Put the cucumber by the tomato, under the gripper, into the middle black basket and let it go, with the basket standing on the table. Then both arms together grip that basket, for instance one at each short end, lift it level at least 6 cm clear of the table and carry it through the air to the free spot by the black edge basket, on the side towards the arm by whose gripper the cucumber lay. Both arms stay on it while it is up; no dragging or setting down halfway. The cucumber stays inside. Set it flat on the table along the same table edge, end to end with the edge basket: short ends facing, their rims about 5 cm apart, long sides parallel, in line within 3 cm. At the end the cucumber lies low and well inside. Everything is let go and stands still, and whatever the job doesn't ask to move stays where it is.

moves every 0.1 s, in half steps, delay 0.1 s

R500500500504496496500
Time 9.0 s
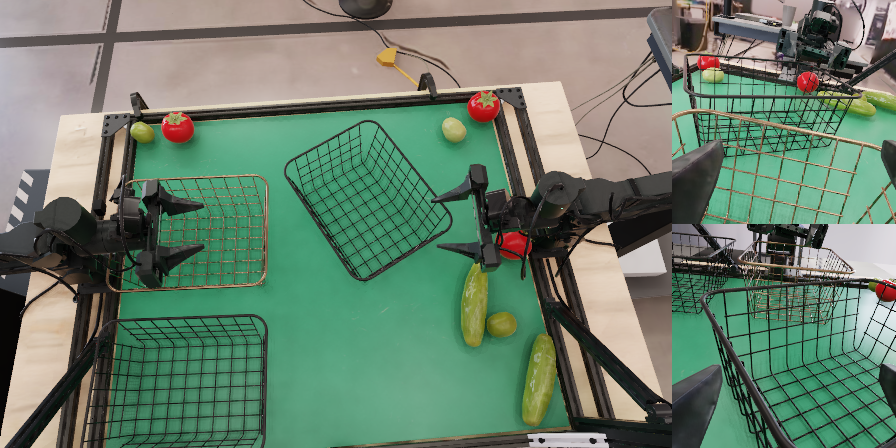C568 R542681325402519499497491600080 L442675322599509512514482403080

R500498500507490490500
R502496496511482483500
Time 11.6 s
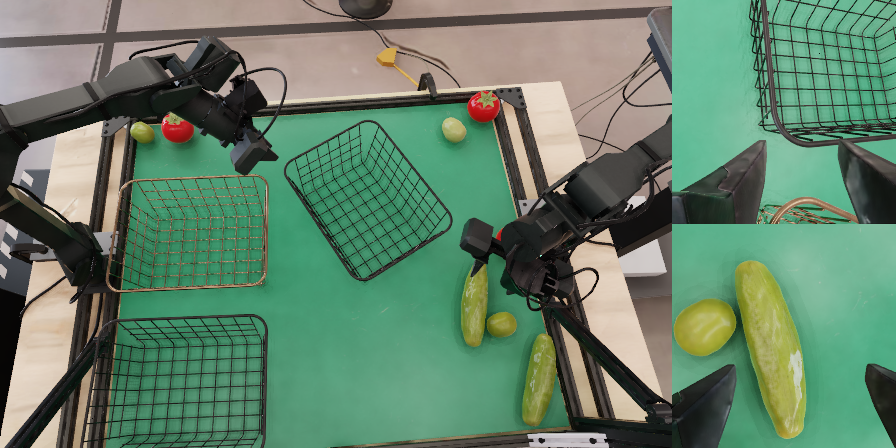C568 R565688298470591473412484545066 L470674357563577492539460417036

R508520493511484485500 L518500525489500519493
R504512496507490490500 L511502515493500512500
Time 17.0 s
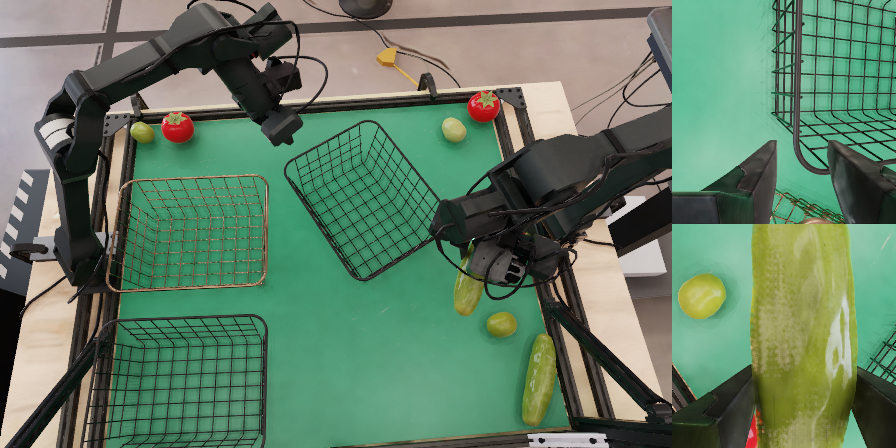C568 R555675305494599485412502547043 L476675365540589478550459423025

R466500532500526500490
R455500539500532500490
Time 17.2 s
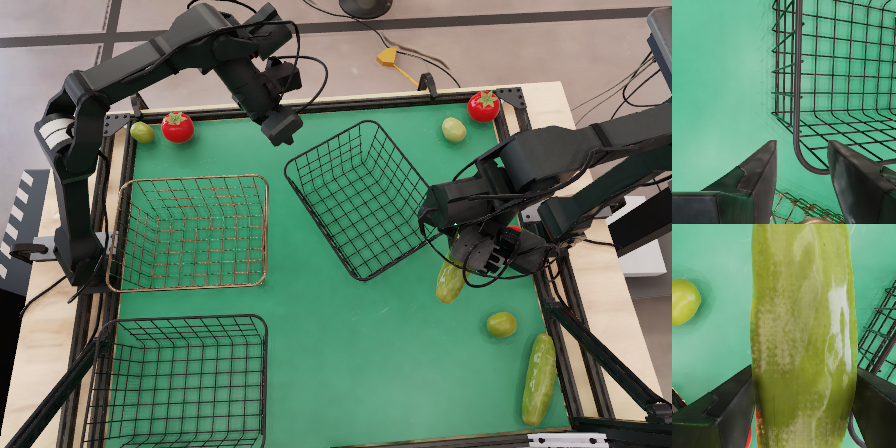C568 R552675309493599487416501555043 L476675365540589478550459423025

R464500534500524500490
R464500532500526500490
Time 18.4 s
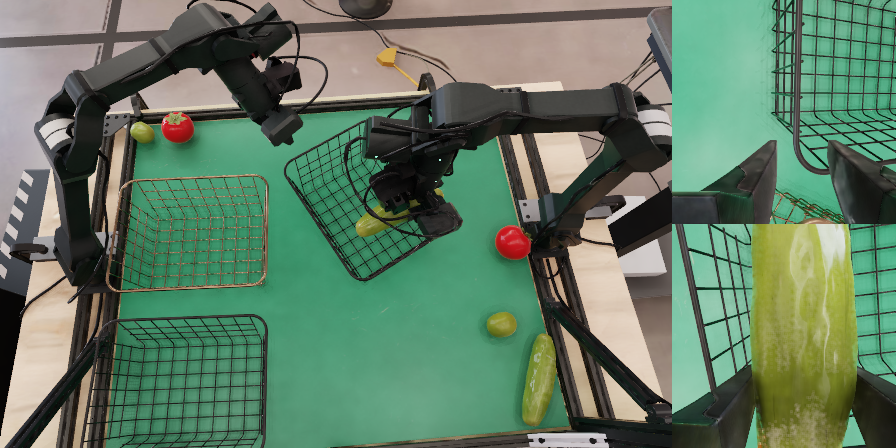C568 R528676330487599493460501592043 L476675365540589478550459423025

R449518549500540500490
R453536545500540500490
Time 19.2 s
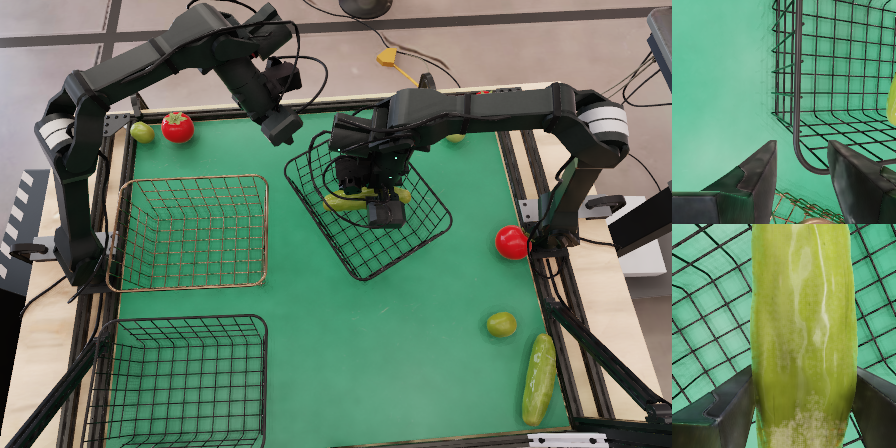C568 R516690341486599499496500600043 L476675365540589478550459423025

R496554504
R500552502
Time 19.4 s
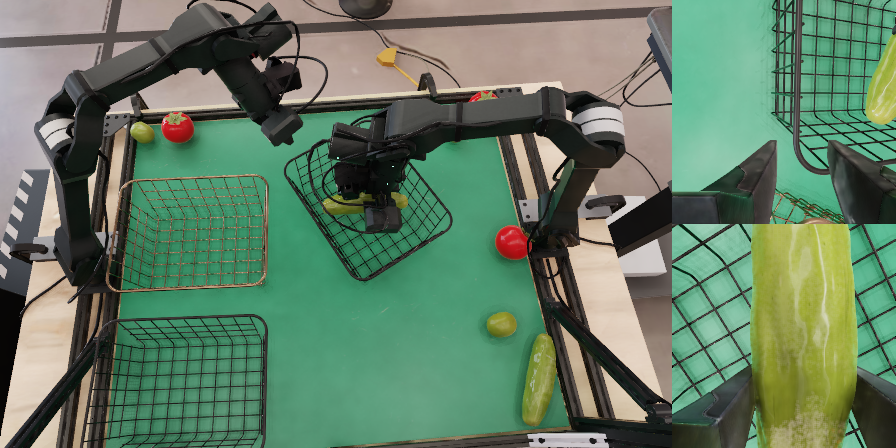C568 R516696342486599500497500600043 L476675365540589478550459423025

R502560502
R502564500
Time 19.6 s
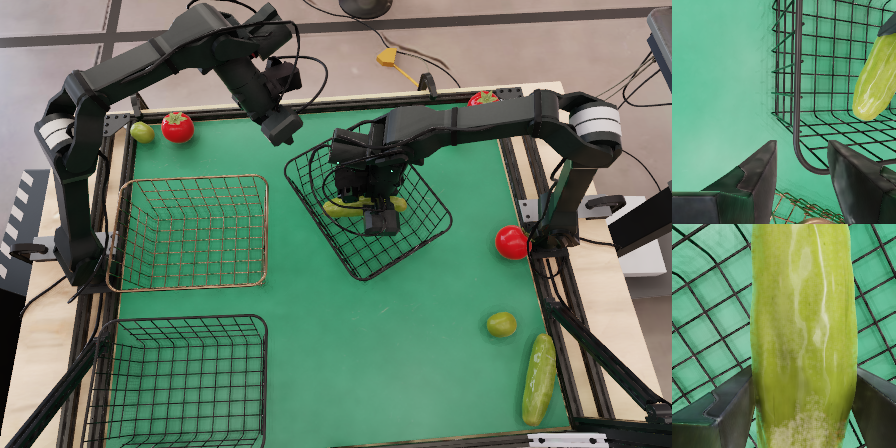C568 R516701342486599499498500600043 L476675365540589478550459423025

R500554500
R500534500
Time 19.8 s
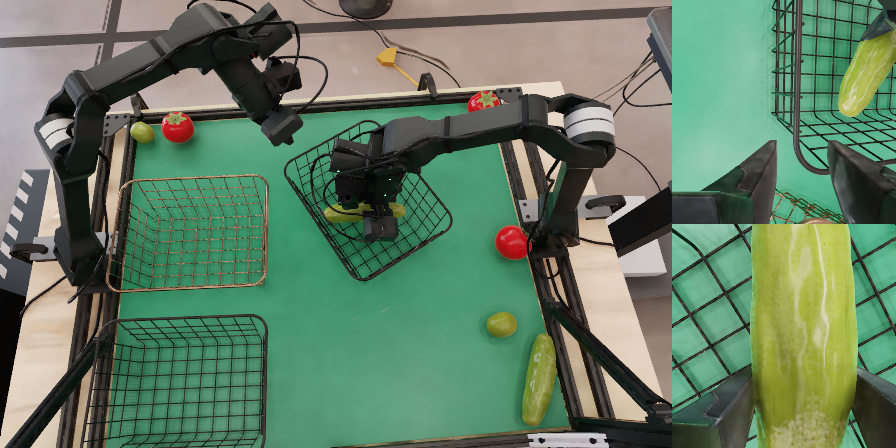C568 R516706342486599499498500600043 L476675365540589478550459423025

R502524500
R500510500
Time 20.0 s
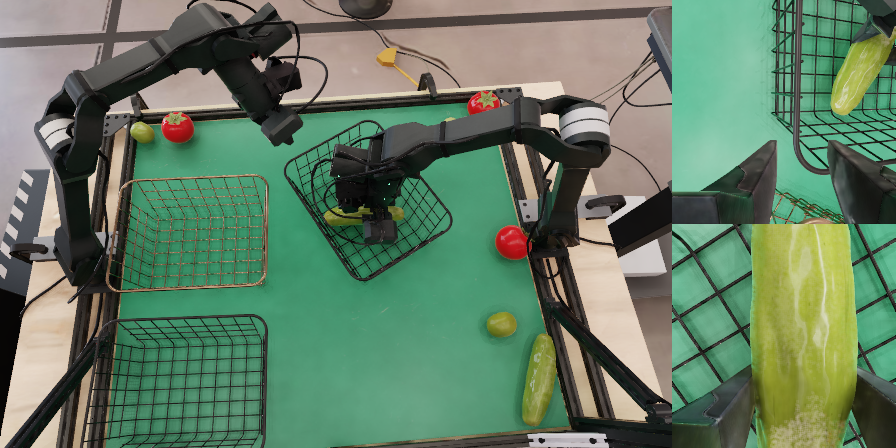C568 R516711342486599499498500600043 L476675365540589478550459423025

R500504500
R500502500500500500517
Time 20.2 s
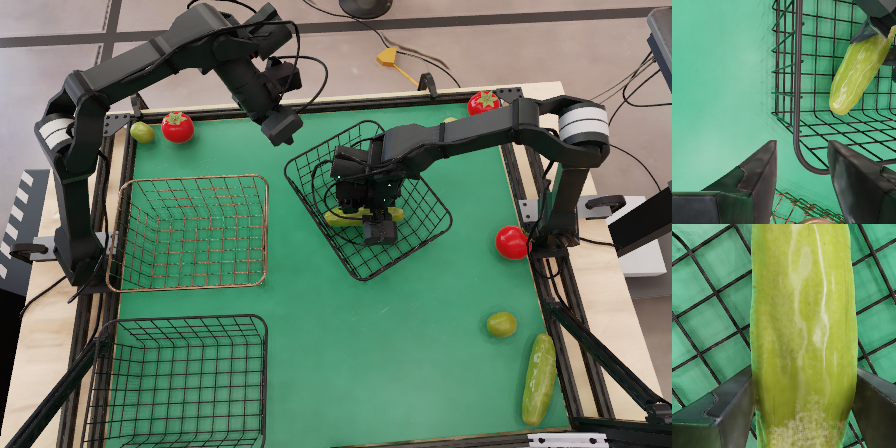C568 R516711342486599500498500600043 L476675365540589478550459423025

R502502500500500500517
R502502500500500500515
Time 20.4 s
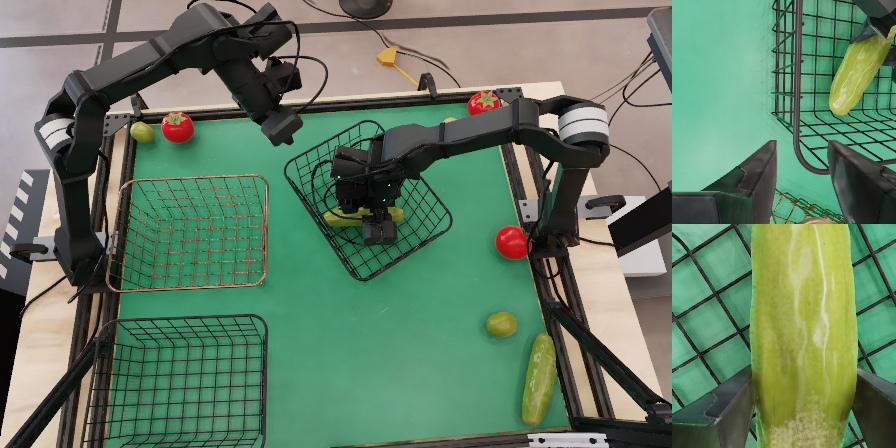C568 R516712342486599500498500600050 L476675365540589478550459423025

hold
R502498500
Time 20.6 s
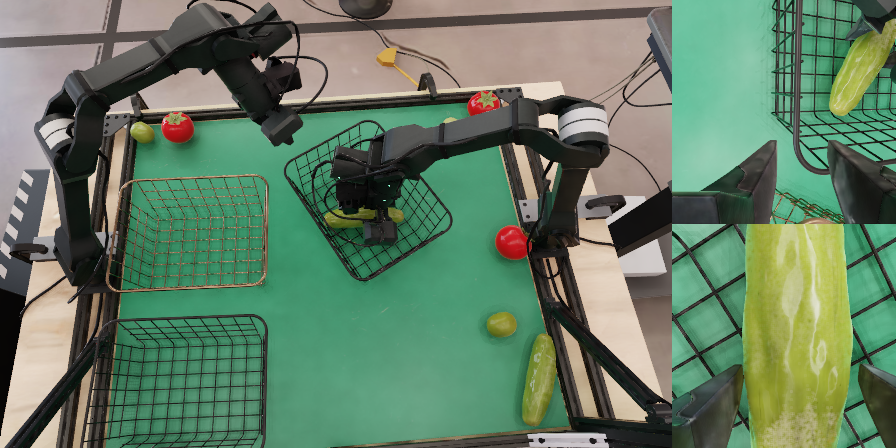C568 R516712342486599499498500600058 L476675365540589478550459423025

R500492500
R500466500
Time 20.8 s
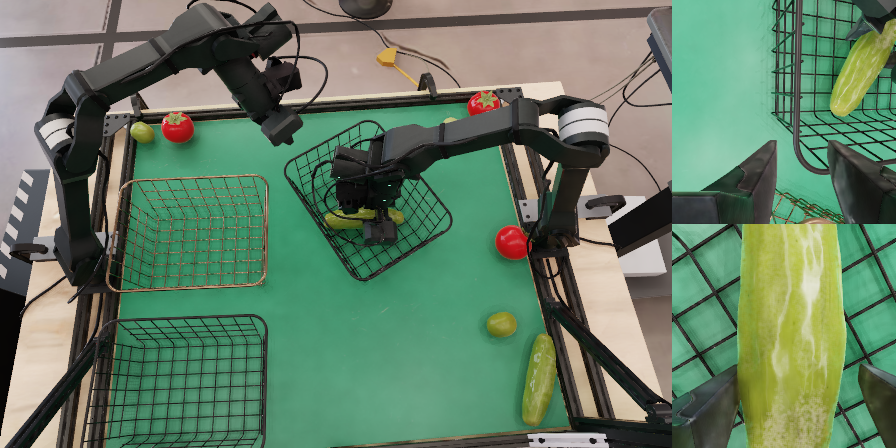C568 R516712342486599500498500600058 L476675365540589478550459423025

R500444500
R500418500
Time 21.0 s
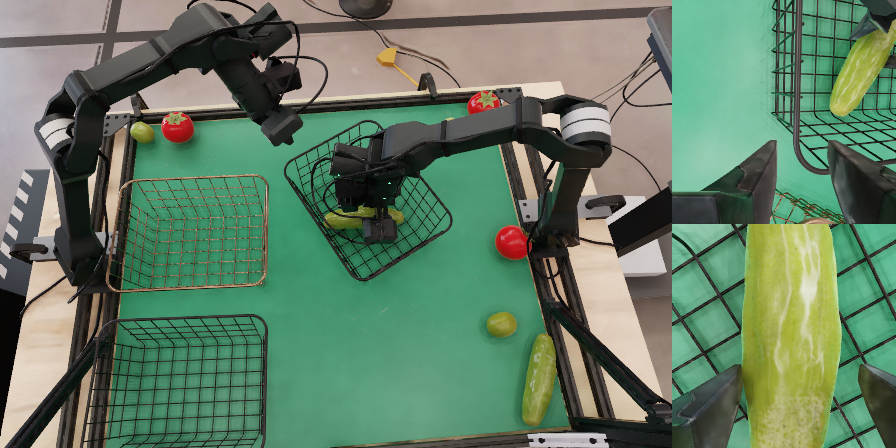C568 R516708342486599500498500600058 L476675365540589478550459423025

R502404500
R500394500
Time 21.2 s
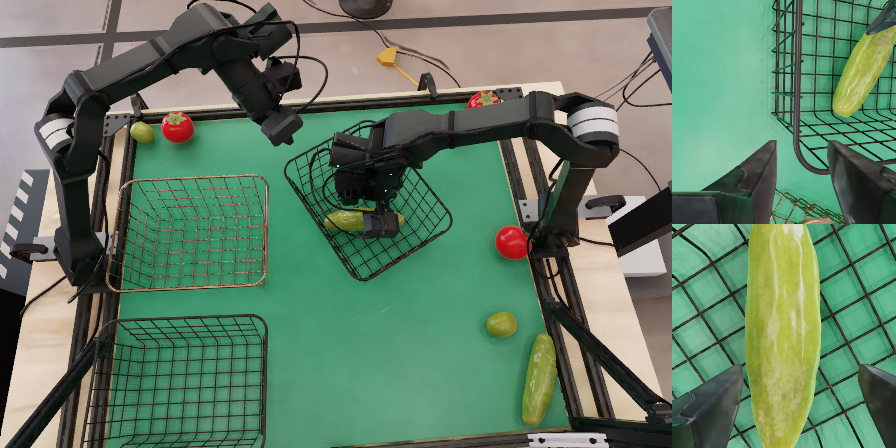C568 R516699342486599499498500600058 L476675365540589478550459423025

R502396500
R502414500
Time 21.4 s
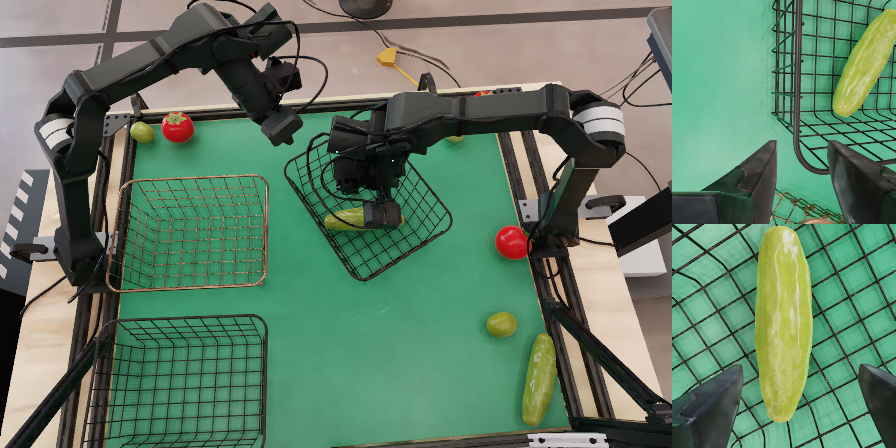C568 R515689342486599499498500600058 L476675365540589478550459423025

R502432500
R502466500
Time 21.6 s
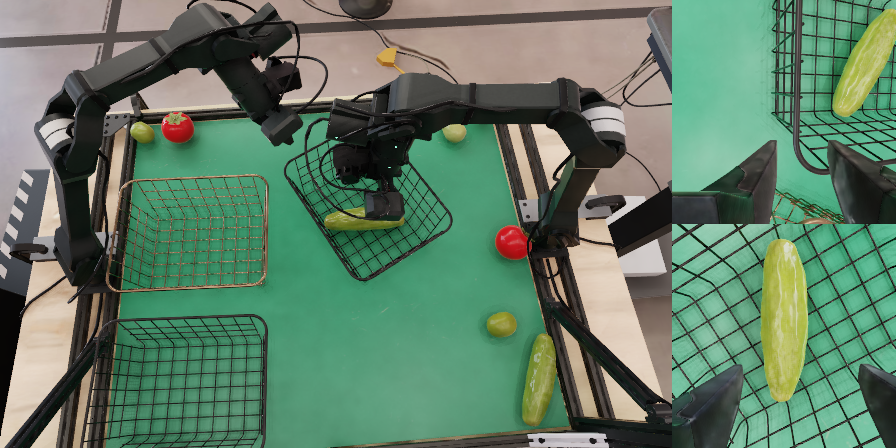C568 R515680342485599500498500600058 L476675365540589478550459423025

R502490500
R500502500
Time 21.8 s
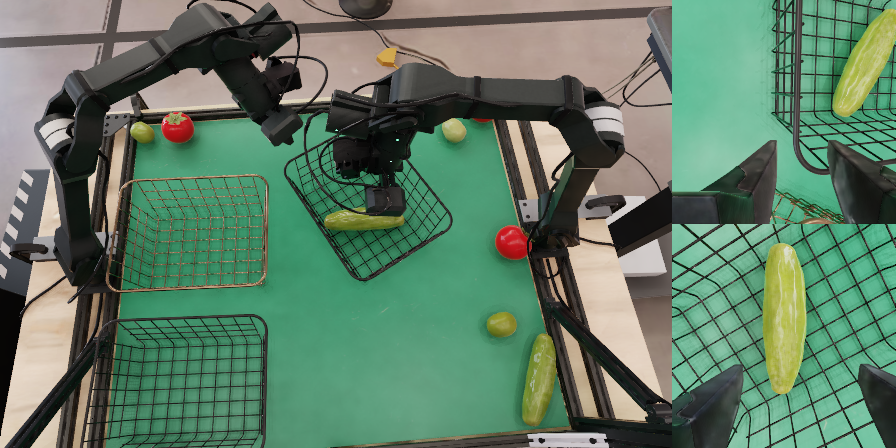C568 R515677342485599500498500600058 L476675365540589478550459423025

hold
hold
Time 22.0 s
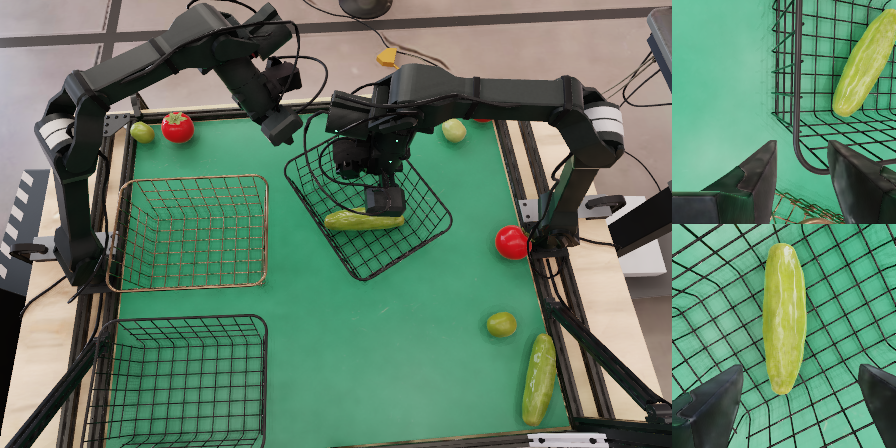C568 R515678342486599499498500600058 L476675365540589478550459423025

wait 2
R509500491504492498488 L504500502
R517500479508484497488 L510500505
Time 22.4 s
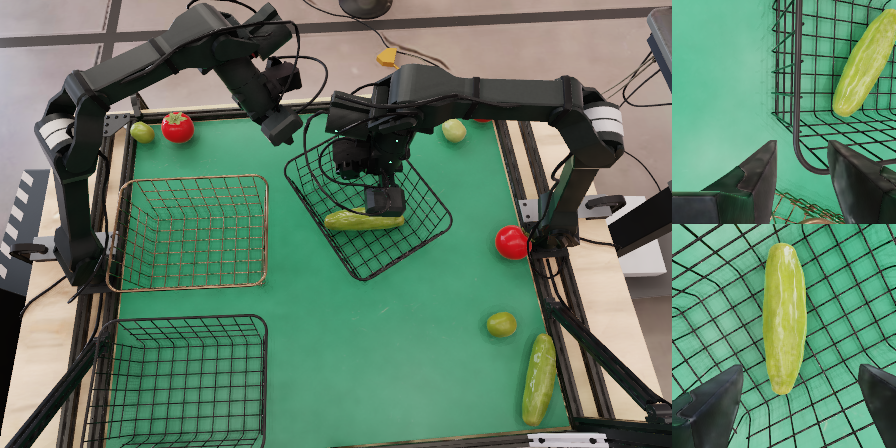C568 R515678341486599500497500600057 L476675365540589478550459423025

R533500460512476495479 L515502509
R541500449516472493485 L519502511
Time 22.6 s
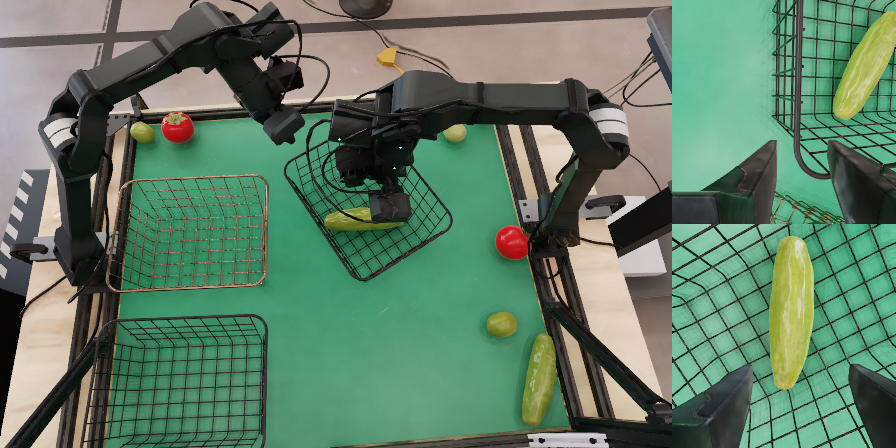C568 R517678339487599502491497600046 L478675365540589478550459423025

R533500458512480495491 L515502509
R533502460510482497489 L517504509
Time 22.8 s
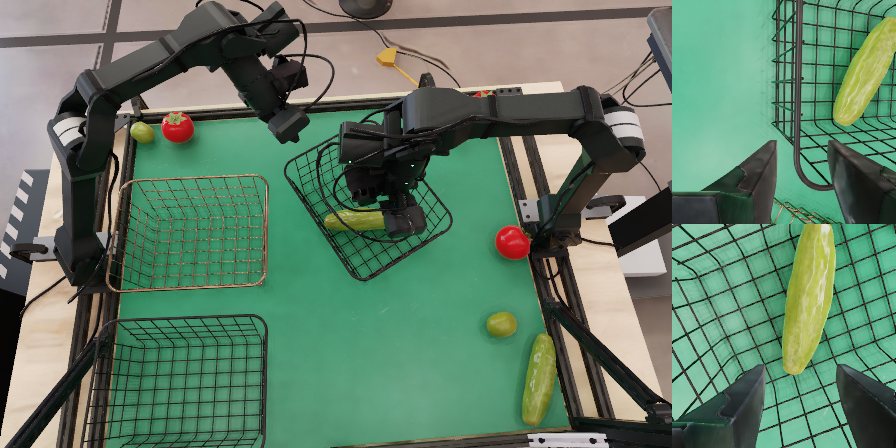C568 R521677333489599506481492598035 L479676366540589478549459423025

R539504452512480497490 L519508511
R535502452512480497494 L519508511
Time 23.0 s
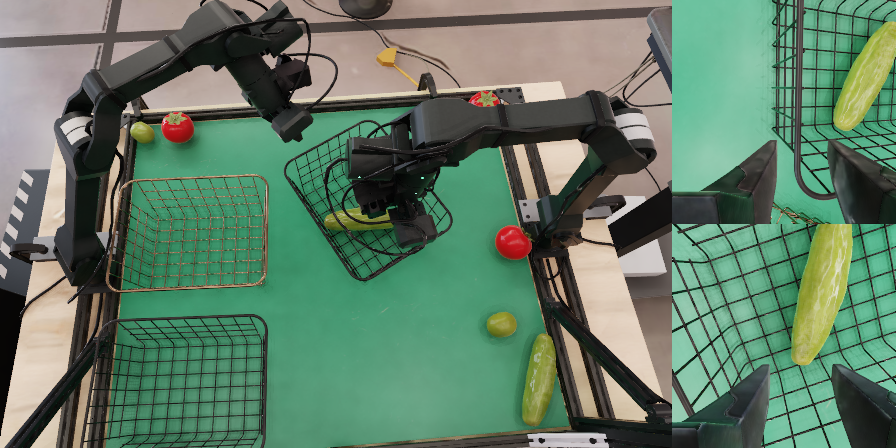C568 R525678329489599508475489596028 L481676367540589478549459423025

R533502458510482495500 L515508509
R530502462508482497500 L515508509
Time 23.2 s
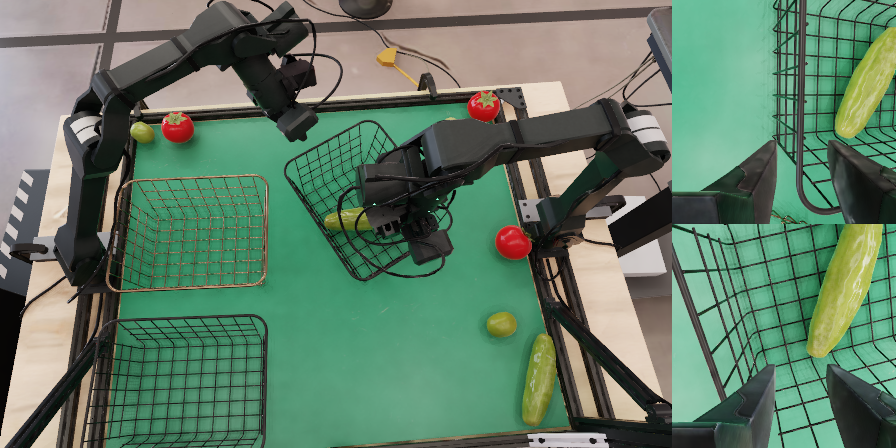C568 R527678325489599511468486594025 L482677368540589478549459423025

R530504464508484497500 L513510509
R524504471508488497500 L512506507
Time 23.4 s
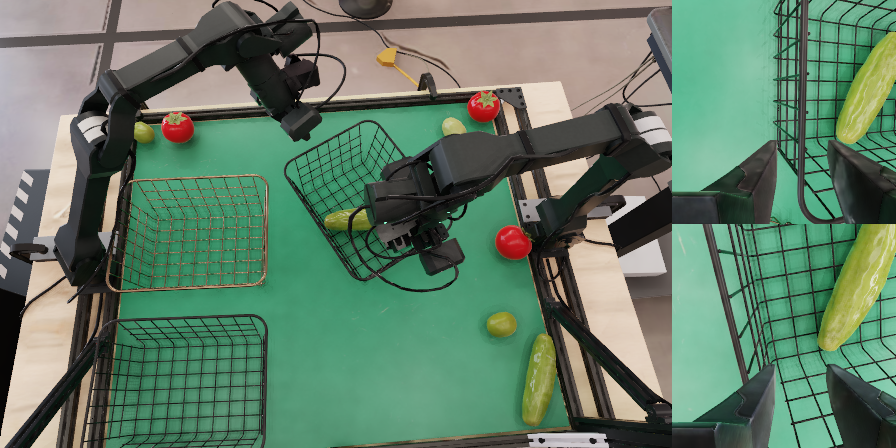C568 R531678320490599514461484591025 L484678369540589478549459423025

R513500485506492498500 L508504505
R511500487504492498500 L506502504
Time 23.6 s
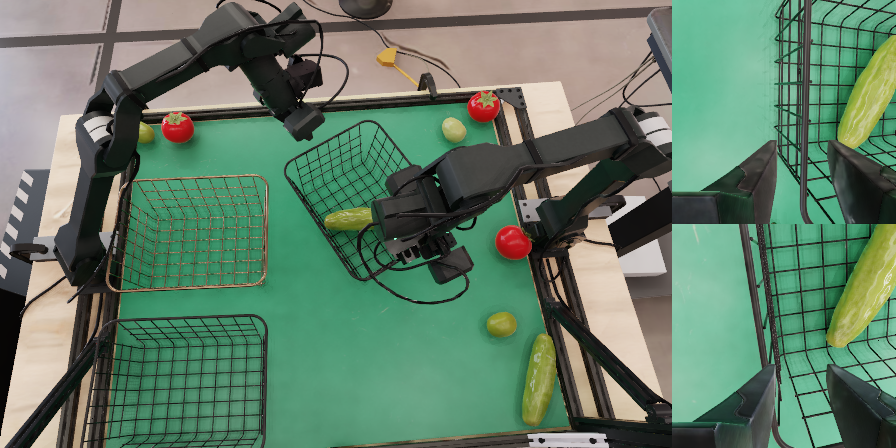C568 R533678318491598516458482589025 L485679370540589478549459423025

R511500487504492498500 L506504504
R513502485504492498500 L506504504
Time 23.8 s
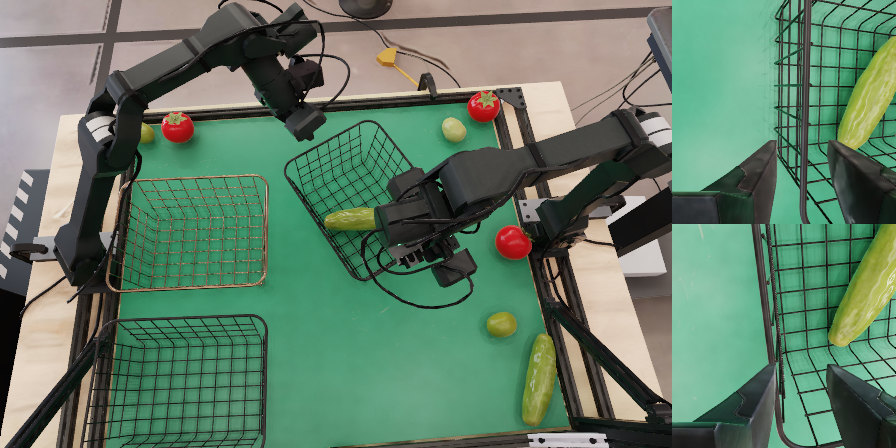C568 R534678317491598517457481588025 L486679370539589478549459423025

R509502489504494500500 L506502504
R508502493502496498500 L504500502
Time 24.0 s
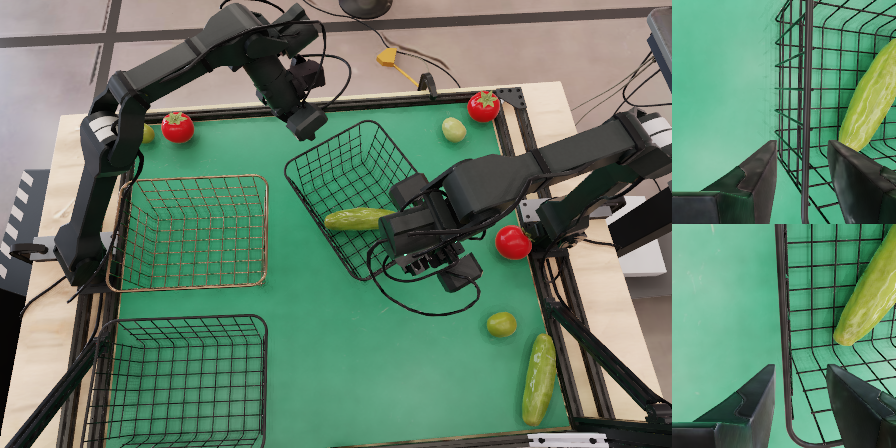C568 R536678315491598518453480586025 L486680370540589478549459423025

R506500492502496498500 L502500502
R506500492502496500500 L502502504
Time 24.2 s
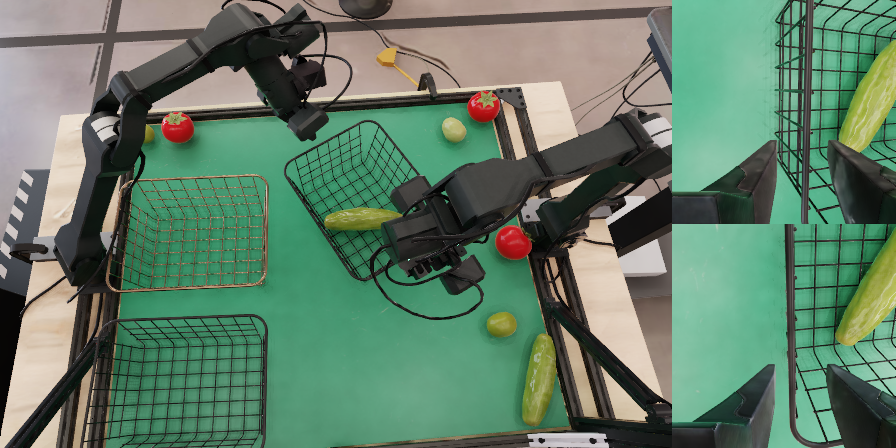C568 R536678314491598519452479585025 L487680370540589478549459423025

R506500492504494500500 L502502504
R506500494 L504502502
